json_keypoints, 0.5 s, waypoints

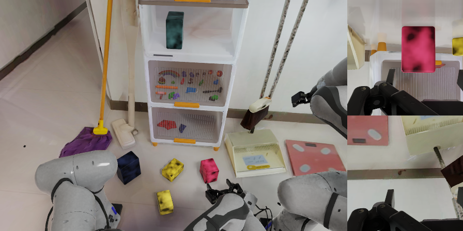R 350 -433 410, 50 0 -87, -1 100 0, 89. L 167 -114 88, 87 32 -37, -34 94 1, 89. Camera -424 30 1002, 74 7 -66, 9 -100 1
{"right": {"points": [290.6, -433.0, 514.0, 350.8, -486.8, 410.0, 349.8, -378.2, 409.9]}, "left": {"points": [62.8, -152.9, 132.7, 148.8, -63.4, 88.4, 186.1, -165.6, 87.8]}}

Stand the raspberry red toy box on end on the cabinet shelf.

{"right": {"points": [290.2, -431.9, 512.4, 350.7, -485.5, 408.4, 349.4, -376.8, 408.4]}, "left": {"points": [136.9, -129.9, 99.8, 221.4, -39.2, 55.2, 260.5, -140.7, 55.4]}}
